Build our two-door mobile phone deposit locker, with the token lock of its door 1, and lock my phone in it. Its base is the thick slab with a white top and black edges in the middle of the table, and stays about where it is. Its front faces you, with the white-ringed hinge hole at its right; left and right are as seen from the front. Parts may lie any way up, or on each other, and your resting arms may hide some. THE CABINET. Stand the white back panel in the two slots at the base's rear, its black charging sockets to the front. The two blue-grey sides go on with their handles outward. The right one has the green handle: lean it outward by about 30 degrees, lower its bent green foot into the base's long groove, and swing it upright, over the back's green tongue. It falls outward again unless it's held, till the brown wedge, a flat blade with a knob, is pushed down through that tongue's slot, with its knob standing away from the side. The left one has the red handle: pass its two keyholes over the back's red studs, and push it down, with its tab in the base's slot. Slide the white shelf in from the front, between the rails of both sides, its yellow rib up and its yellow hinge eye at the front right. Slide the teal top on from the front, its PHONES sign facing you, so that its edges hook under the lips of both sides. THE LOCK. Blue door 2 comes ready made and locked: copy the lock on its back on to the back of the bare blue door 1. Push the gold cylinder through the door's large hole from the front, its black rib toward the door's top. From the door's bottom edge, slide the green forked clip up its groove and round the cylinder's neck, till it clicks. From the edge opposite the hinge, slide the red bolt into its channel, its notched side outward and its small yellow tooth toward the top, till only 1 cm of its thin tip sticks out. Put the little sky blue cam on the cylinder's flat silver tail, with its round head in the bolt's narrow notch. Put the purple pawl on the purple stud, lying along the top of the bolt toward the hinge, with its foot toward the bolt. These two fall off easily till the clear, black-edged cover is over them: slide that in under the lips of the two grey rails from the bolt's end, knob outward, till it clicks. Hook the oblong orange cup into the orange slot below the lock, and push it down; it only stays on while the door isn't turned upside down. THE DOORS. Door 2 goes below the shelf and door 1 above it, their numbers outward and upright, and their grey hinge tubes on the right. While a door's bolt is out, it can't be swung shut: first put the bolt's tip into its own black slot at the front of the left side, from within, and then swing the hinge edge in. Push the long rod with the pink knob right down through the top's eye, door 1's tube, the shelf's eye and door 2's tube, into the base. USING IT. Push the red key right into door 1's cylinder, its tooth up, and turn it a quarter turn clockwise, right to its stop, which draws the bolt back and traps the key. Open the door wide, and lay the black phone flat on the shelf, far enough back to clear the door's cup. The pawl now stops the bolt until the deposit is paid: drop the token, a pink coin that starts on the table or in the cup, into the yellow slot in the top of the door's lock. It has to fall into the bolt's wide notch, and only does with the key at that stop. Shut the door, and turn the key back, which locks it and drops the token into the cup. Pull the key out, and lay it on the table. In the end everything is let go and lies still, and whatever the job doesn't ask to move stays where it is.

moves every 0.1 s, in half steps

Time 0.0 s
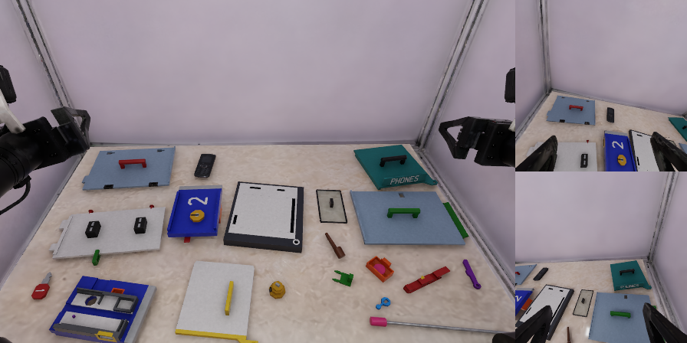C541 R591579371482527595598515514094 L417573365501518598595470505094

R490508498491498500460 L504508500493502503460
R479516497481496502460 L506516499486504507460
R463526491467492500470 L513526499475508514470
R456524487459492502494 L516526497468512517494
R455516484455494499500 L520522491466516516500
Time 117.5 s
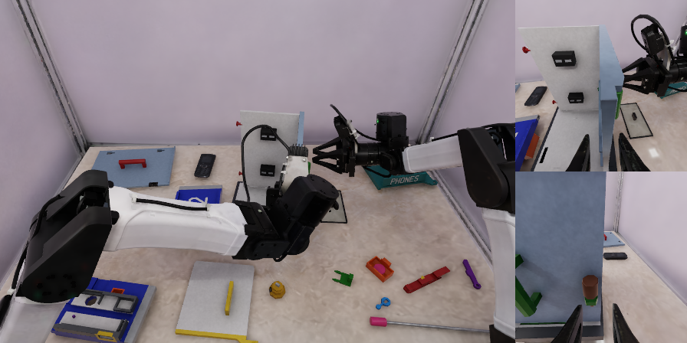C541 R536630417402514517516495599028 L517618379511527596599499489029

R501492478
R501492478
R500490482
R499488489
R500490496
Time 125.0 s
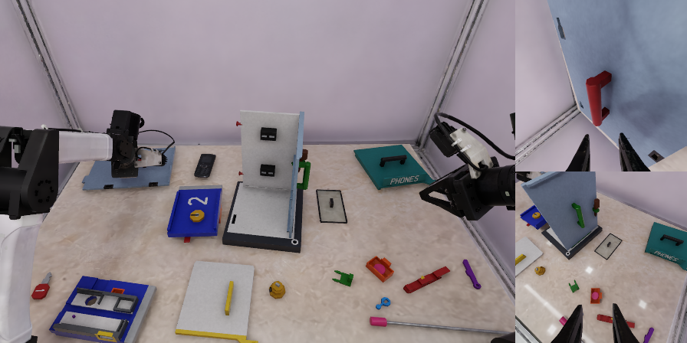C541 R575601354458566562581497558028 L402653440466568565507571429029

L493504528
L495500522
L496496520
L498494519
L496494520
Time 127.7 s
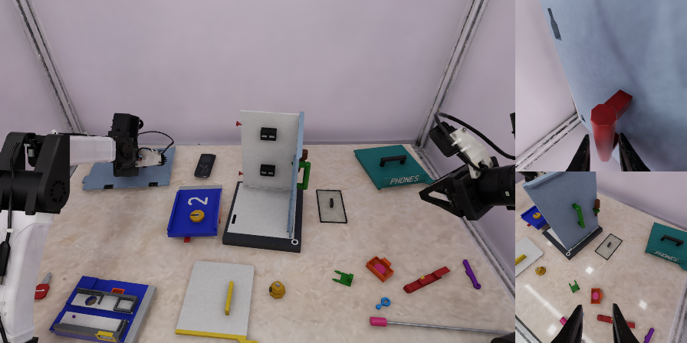C541 R575601354457566562581498558028 L399658448466567567506572431029

hold
hold
L497500499500500500471
L497502499500500500471
L497502499500500500484
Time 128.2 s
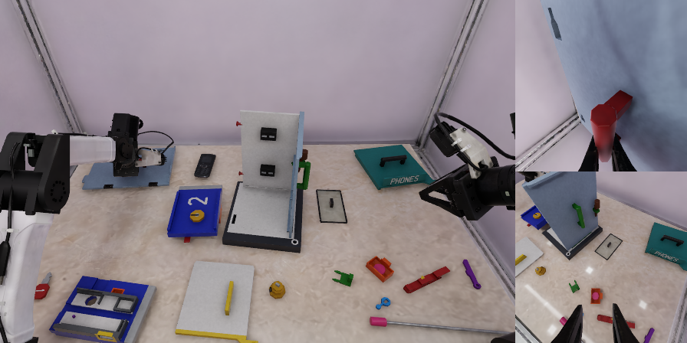C541 R575601354457566562581498558028 L399658448467567567506572431014

L497500499500500500487
L499500498500500500487
L499500498500498500487
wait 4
R475502498500496504531 L502474499
R448504498500490509531 L501448497
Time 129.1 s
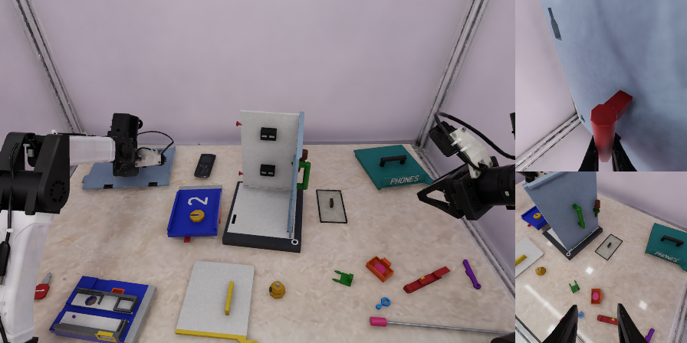C541 R573601354456565562580498560048 L399659448467567567506572431014

R422508499499486512520 L504426498
R413518503497488512500 L505406497
R416530509496492511500 L508388498504500498490
R417538512497496508500 L518376492509502491490
R418542514498498505500 L526364485515502484490
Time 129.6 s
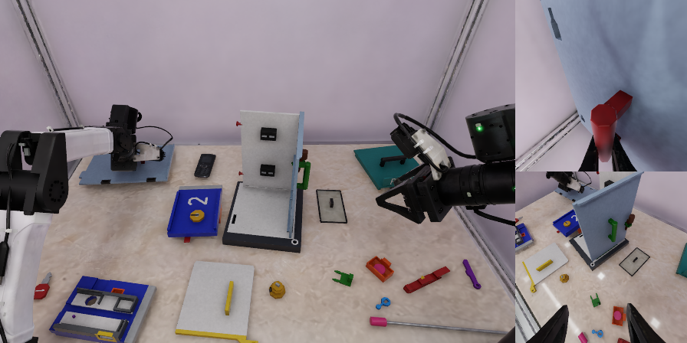C541 R555601353442561554570504571059 L399653447467569564506569428014

R416542515500500504500 L535354481519502480490
R445532515 L533376485517500481490
R446532517502506504500 L541394474516500477490
R444534517504508505500 L547416465513502472490
R427542519506506504500 L559422457513502465490
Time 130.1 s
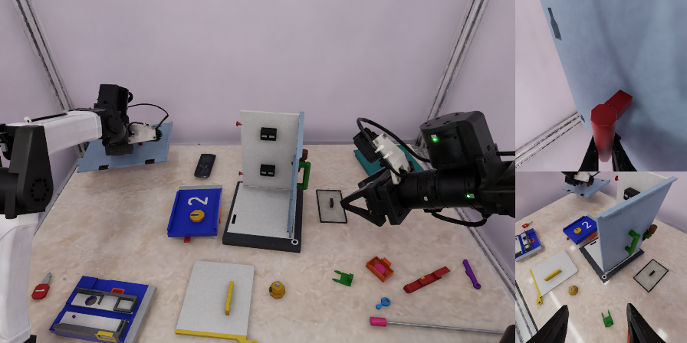C541 R540604354437558552566505575059 L402637445473567570514574435014

R443542511503506501500 L554428464511504473490
R446536517505510502500 L560416468516504468490
R443530520509514505500 L563414464517504466490
R428534521511514506500 L568416457517504461490
R446536517506512504500 L558422468516504468490
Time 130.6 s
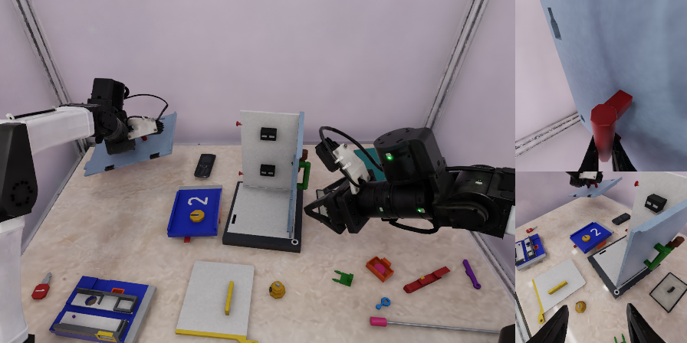C541 R525609354435554553565504576059 L408630439484567572526574438014

R449536524510520507500 L561420469518506467490
R448528526512524512500 L564422468519506465490
R431532528515528513500 L567424460519506460490
R449532519511522508500 L559428470518506467490
R455528530513532514500 L569418468522508461490
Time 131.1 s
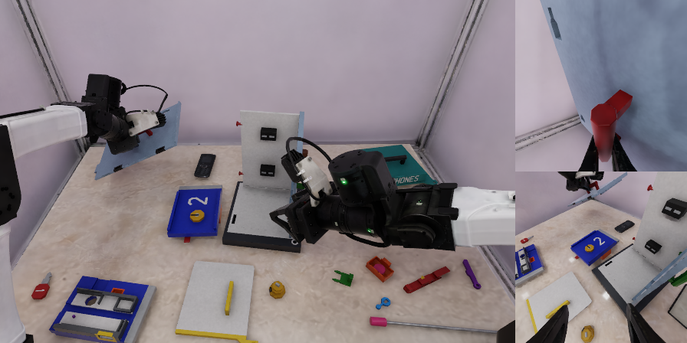C541 R511614357436548560569503572059 L415624434495566575538571441014

R452514538517540523500 L576416464521508455490
R459508535516538521500 L569430463518508458490
R462512531516538524500 L580426458517510452490
R473494537515544528500 L586424457519512447490
R480480538516542530500 L595432449517514441490
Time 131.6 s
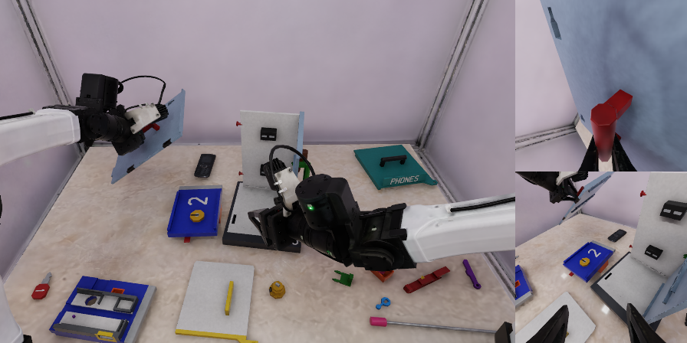C541 R501619360443537573580505560059 L424619427510561578552564443014

R484484532513538527500 L602432448517516437490
R498478525510528522500 L608436452513518434490
R508474521508522516500 L607442454512520432490
R510478513505516511500 L607452454511520433490
R509484509503512507500 L609460454508522432490
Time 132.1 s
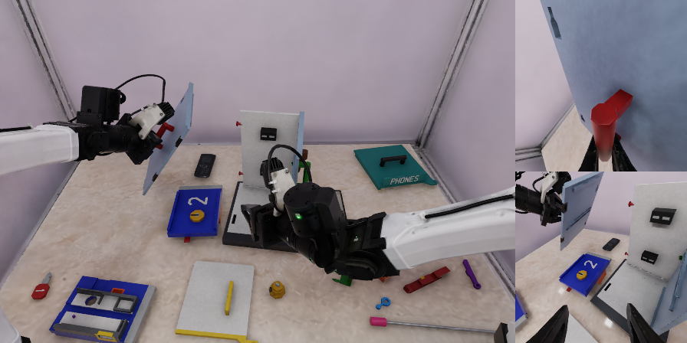C541 R499618363448530580585509552059 L438618419534554577567544440014

R508490507503510505500 L609466454504524434490
R507492506502510504500 L610468457504526434490
R506494504501508502500 L608474456503528437490
R505498502 L608486456500528438490
R503502501 L587484464501524451490
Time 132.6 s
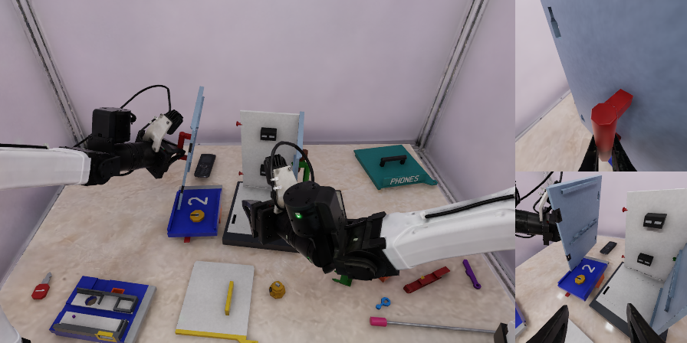C541 R500616364451527583587511548059 L453621412557541571571519432014

R502504499 L583502465498526454490
R502506499 L577516466497524460490
R499506498 L569518468495522465490
R499506498 L571516467496520473490
R499506498 L570524465493518481490
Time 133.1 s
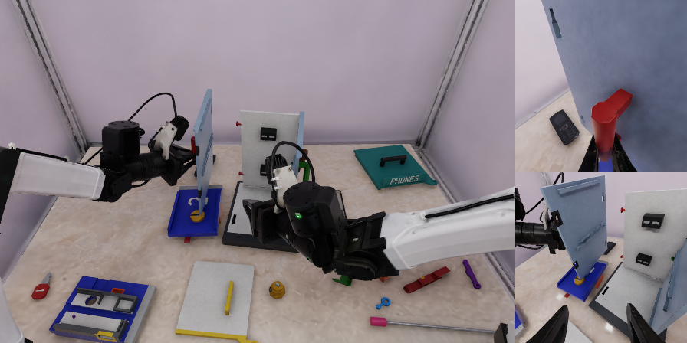C541 R500616364451527583587511548059 L462623410569529567568506427014

R499506498 L567530464493516486490
R499504498 L559534466491514491490
R499504498 L549538468489512494490
R499504498 L544542471488510497490
L540544472487508500490
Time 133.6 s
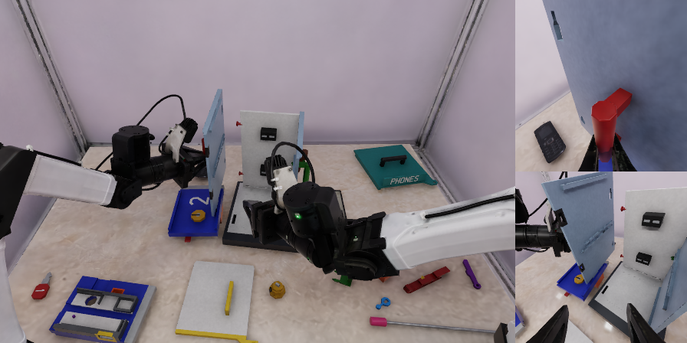C541 R500617364452528583587510548059 L469623409573523565566504425014

L540546472487508500490
L540550472486508502490
L538552473486506502490
L532552474486506502490
L528550476485506505490
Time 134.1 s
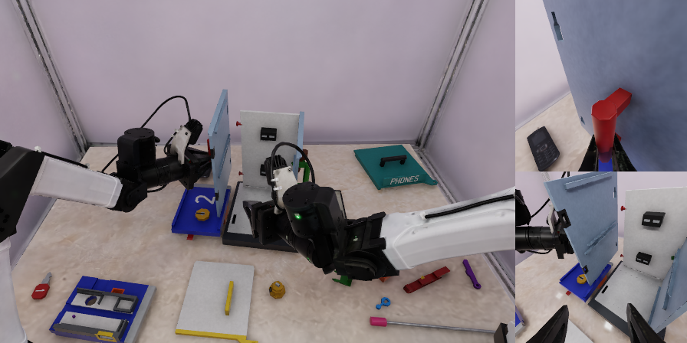C541 R500617364452528583587510548059 L472623408574521564565504424014

L524552476485506505490
L522552476483506506490
L522552476483506506490
L522552476483506506490
L518550478483504506490
L515550480483504506490
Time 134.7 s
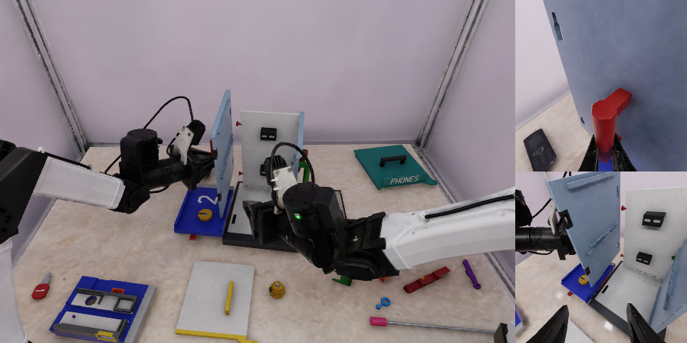C541 R500617364451528583587510548059 L474623408574521564565504424014

L509550482483504506490
L509550481483504506490
L509550482483504506490
L507550481483504506490
L509550481483504506490
L509550481483504506490
L509550481483504506490
L508548483483504506490
L507548481483504506490
L507548481483504506490
L507548481483504506490
L500500500500500500490
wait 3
L498490501
L496480500
L496470500
L496460497497502499490
L501462493495504498490
L506462489494506496490
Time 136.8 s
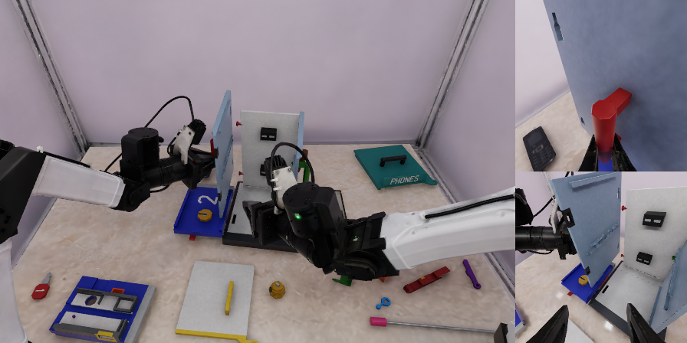C541 R500617364451528583587510548059 L474623408574523564565502424014

L510462484493508494490
L510460484496508495490
L510460484497508495490
L508460485499508494490
L509458487499508494490
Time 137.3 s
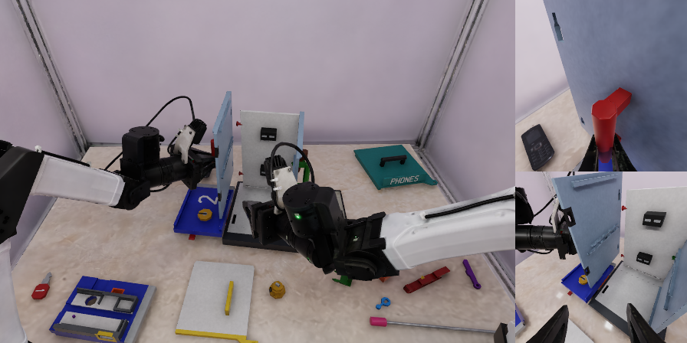C541 R500617364451528583587510548059 L474624408573525563565501424014

L509458487499508494490
L509458487499508494490
L509460487501508493490
L509458491506508493490
L509458496510506493490
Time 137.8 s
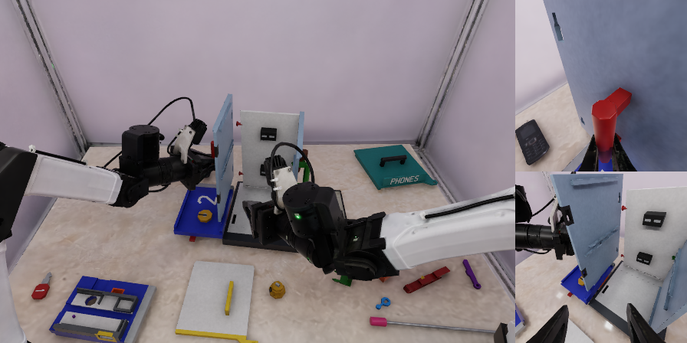C541 R500617364451528583587510548059 L474624406574528561564497423014

L507458501512504492490
L508458503512504492490
L508460503513504494490
L508460503513504494490
L506460504513502494490
L504462505513502494490
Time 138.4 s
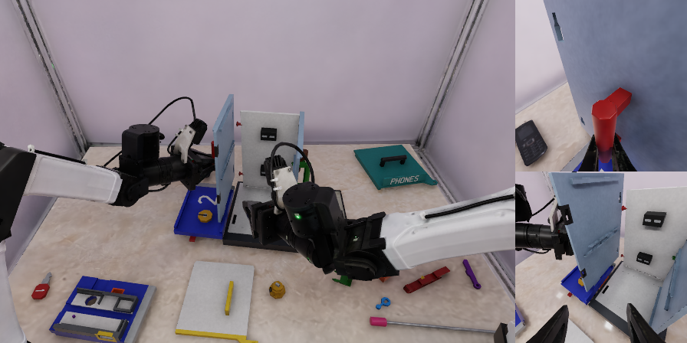C541 R500617364451528583587510548059 L474624406575529560563497422014

L504464505513500494490
L504466505511500495490
L503468505511500495490
L500482504507498497490
L482516513500490504490
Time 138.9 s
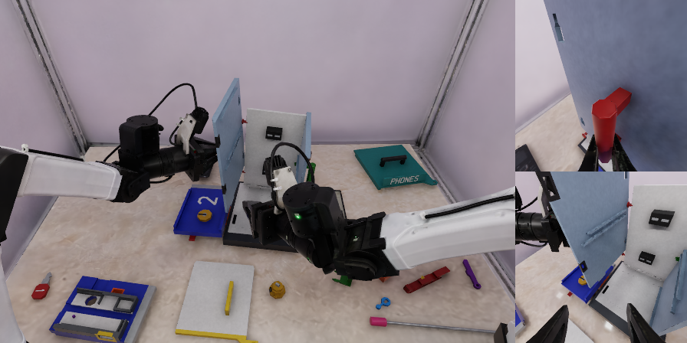C541 R500617364451528583587510548059 L479613404581518556557499418014

L472544520493486510490
L474548519492486511490
L476548516492488511490
L478546515491490509490
L481546511491492509490
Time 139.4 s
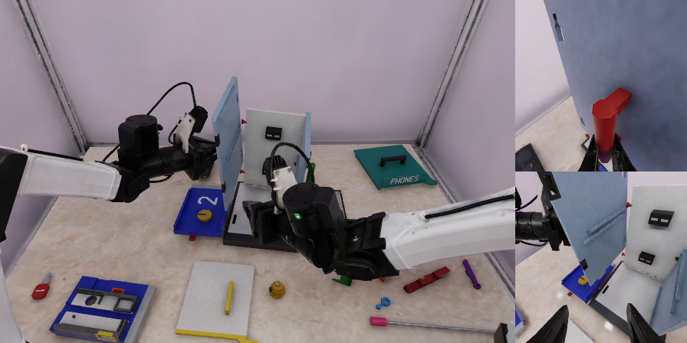C541 R500617364451528583587510548059 L478613405579518559560500420014

L486544507490494507490
L492540502490496507490
L499530498493500503490
L501512497
L504500498
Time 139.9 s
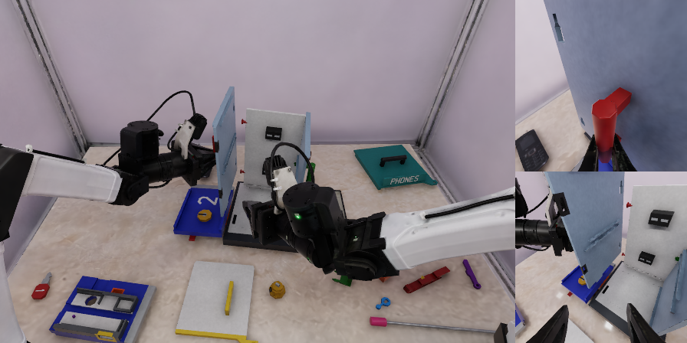C541 R500617364451528583587510548059 L475619406576524560562498422014

L504494498
L504492498
L504494498
L504492498
L504494498
L504492498
L504494498
L504494498
L504494498
R499478512501502497460 L502494499
R496456524502502495460 L502494499
R495418546505506491460 L502496499
